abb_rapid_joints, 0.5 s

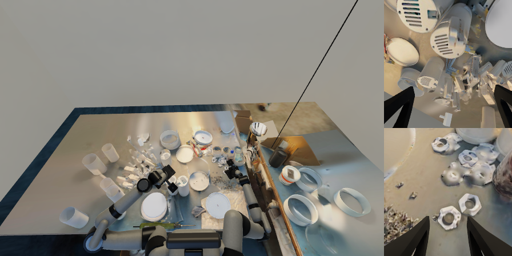R joints -2 43 0 -107 19 43 -33, 541 -278 60, 61 38 -69, 52 -85 -1, 41. L joints 46 107 103 -141 24 2 -88, 364 175 317, 35 1 -94, -65 73 -23, 89. Camera -85 -7 1234, 69 1 -72, -1 -100 -2
T_ROB_R: MoveAbsJ [-2.2,42.7,-0.2,-107.4,19.1,42.7,-33.4], vmax, fine, tool0;
T_ROB_R: g_MoveTo 40.5;
T_ROB_L: MoveAbsJ [45.6,106.7,103.0,-141.5,24.2,2.1,-88.3], vmax, fine, tool0;
T_ROB_L: g_MoveTo 89.3;

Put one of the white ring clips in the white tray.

T_ROB_R: MoveAbsJ [-2.0,39.5,-0.9,-106.2,18.5,44.3,-28.9], vmax, fine, tool0;
T_ROB_R: g_MoveTo 38.5;
